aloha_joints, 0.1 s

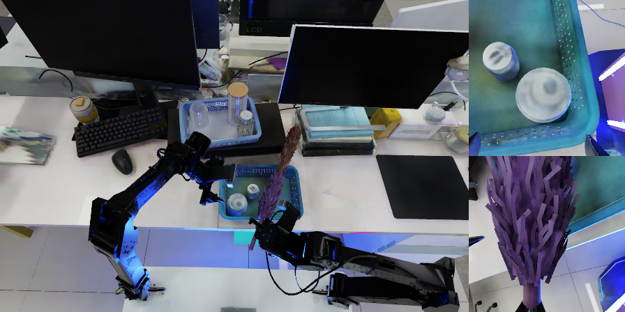R joints 76 62 53 -43 27 95, 156 -51 161, 56 40 -73, -31 -71 -63, 3. L joints -25 99 81 -58 35 68, 286 58 129, -10 -59 -80, -99 14 2, 77. Camera -88 29 953, 52 0 -85, 2 -100 2
[-0.441, 1.722, 1.416, -1.019, 0.602, 1.183, 0.88, 1.322, 1.083, 0.933, -0.757, 0.471, 1.658, 0.03]

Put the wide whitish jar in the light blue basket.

[-0.441, 1.722, 1.411, -1.015, 0.623, 1.192, 0.88, 1.319, 1.083, 0.945, -0.768, 0.515, 1.655, 0.00]
